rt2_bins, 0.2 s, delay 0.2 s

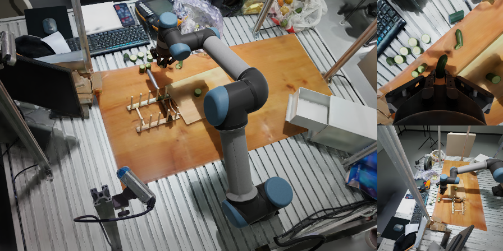R 761 191 90, 0 0 -100, -64 -77 0, 22. Camera -106 603 1348, 36 -29 -88, -35 -92 16

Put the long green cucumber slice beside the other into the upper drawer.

0 128 120 131 129 127 124 188
